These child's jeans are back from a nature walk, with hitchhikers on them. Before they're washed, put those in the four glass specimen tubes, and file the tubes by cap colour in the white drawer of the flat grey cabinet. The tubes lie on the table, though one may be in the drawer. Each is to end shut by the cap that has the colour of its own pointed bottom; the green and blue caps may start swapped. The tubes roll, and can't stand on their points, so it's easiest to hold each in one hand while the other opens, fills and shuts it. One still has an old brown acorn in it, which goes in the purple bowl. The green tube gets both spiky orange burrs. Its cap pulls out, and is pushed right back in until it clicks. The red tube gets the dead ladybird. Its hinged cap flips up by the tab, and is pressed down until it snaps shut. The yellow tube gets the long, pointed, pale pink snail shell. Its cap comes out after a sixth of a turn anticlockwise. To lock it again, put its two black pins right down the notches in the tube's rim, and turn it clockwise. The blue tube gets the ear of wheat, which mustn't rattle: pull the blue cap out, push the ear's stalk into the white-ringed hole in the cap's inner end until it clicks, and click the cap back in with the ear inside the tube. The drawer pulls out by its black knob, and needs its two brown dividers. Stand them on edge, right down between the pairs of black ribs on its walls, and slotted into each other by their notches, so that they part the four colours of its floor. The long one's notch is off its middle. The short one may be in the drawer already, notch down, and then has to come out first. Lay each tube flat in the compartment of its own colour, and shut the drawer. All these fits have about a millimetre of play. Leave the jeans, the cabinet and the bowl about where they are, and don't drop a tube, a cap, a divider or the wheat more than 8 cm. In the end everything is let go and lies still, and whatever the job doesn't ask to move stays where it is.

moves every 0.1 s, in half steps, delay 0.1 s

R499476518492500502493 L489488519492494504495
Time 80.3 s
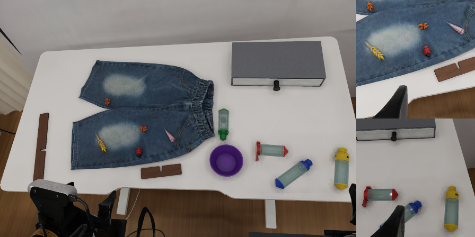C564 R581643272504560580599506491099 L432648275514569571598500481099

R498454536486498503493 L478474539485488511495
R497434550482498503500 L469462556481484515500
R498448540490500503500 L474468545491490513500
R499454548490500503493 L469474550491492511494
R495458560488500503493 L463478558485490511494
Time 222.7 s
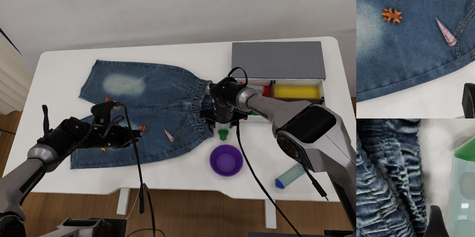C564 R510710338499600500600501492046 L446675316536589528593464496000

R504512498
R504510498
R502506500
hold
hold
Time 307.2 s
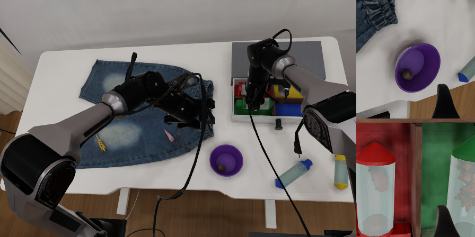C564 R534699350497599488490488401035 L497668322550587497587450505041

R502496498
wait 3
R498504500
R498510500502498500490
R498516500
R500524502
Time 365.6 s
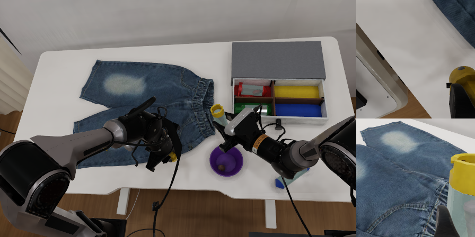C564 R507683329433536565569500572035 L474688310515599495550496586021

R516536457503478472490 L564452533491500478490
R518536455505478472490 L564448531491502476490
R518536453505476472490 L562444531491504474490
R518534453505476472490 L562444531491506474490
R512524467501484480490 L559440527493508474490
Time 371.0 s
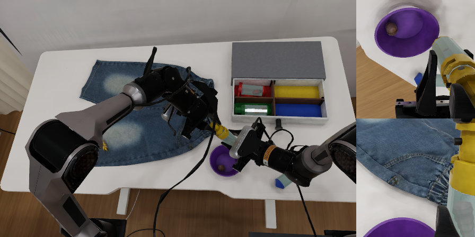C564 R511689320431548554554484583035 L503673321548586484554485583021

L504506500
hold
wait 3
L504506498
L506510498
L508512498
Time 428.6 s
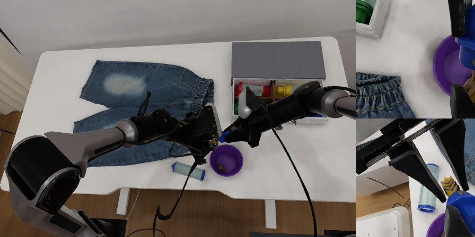C564 R510676315419556484512543590021 L502682314553584511519501402034

R504500506 L490508497
R506500506 L488510495
R506500506 L490508497
R504500504 L490508497
R504500504 L492508496
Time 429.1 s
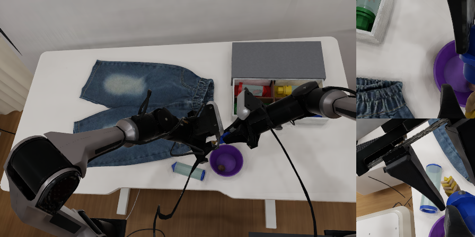C564 R510676315418556484512543589021 L502682313553584511519501402035

R504500504 L494506498
L478472497
L460440494
L466450494
L480476495
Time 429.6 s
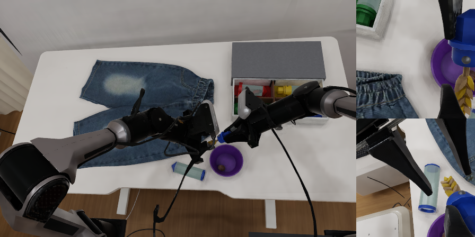C564 R510676315418556484512543589021 L497675313553584512519502402035

L492498496
L496502498
hold
hold
hold
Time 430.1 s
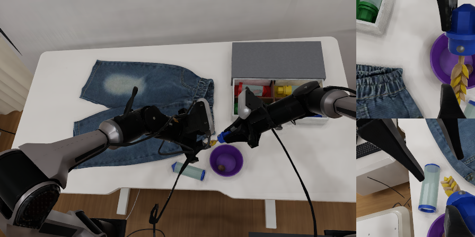C564 R510676316418556485513543589021 L496675312552585511519501402035

hold
R521500519500508500490 L493512490500508508500
R544500540500516500490 L487526479499516516500
R553500547500520500490 L485532475499518518500
R559500549500522498490 L480538471499522522507
R563500547500522500490 L478542469497522524507
R560500543500522500490 L478540471497522522500
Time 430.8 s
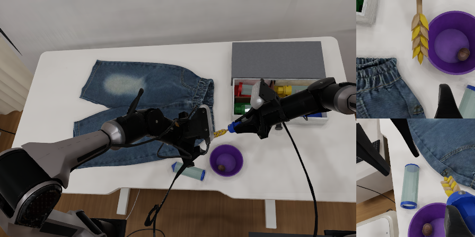C564 R522676325417556497526543586021 L492680308542591505506503400042

R537500526500514500490 L472542469497524526505
R515500509 L466544470500528530505
R502498502 L460546470500530534506
L457546474502530534500
L469534482501520524500
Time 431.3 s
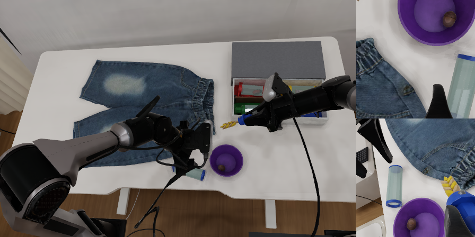C564 R525676328417556501530543585021 L485687304524597500487503401050

L471528485501518522505
L473526487501518522500
L473526489501518522500
L480520491501514516500
L484516495501512514500
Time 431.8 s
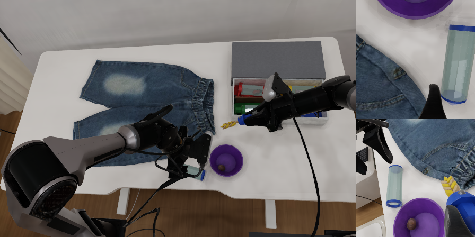C564 R525676328417556501530543585021 L480691302512599500477503403054

L484516495501512514500
L484516493501512514500
L484516495501512514500
L484516495501512514500
L486514497501510512500
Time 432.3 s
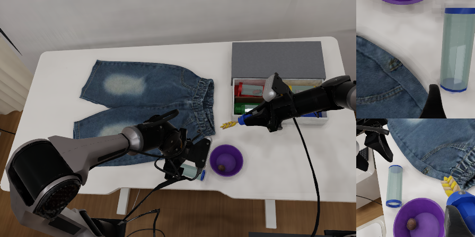C564 R525676328417556501530543585021 L477693302503600501470502404054

L492512496500508508500
L496510494500504506500
L500508494
L500508494
L500508494
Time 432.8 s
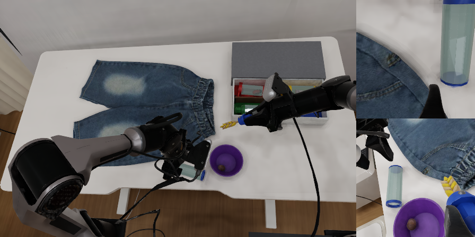C564 R525676328417556501530543585021 L476693302501600502469503405054

L500508494
L500506496
L500504498
hold
hold
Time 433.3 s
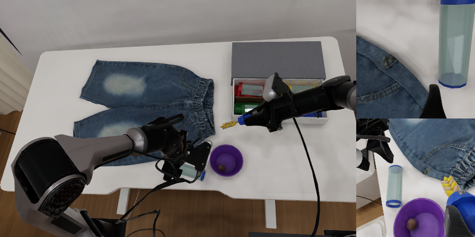C564 R525676328417556501530543585021 L476694302500600501468501405054

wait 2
L500528500
L498552498
L500562500
L504550506
L509540510504498494500
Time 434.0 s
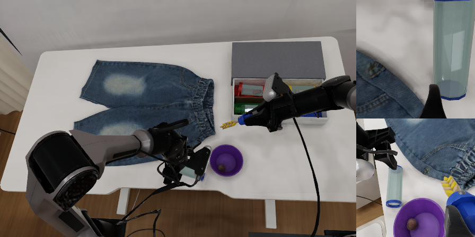C564 R525676328417556501530543585021 L475703300498600499468498405054

L507534510504498496500
L507530510
L504524508
L504520508
L504518508
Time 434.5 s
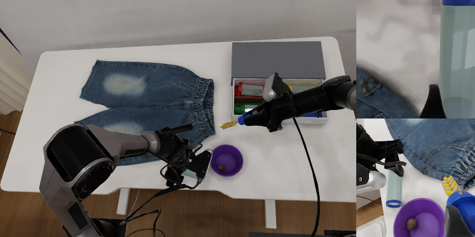C564 R525676328417556501530543585021 L475709300498600500468499405054

L504518508
L504518508
L502514508
L502508508
L502504508
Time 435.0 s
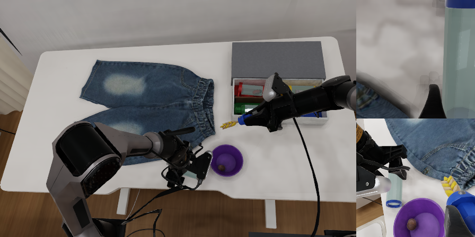C564 R525676328417556501530543585021 L475712300498600500468499405054

L502502508
L503502510
L502500508
L502500508
L502500508
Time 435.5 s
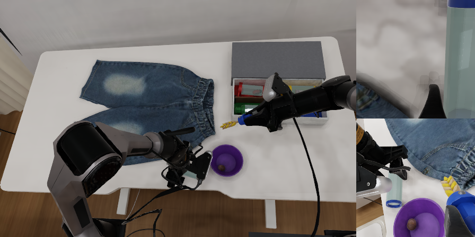C564 R525676328417556501530543585021 L475712301499600500468500405054

L502500504
hold
hold
hold
hold
L500500500500500500460
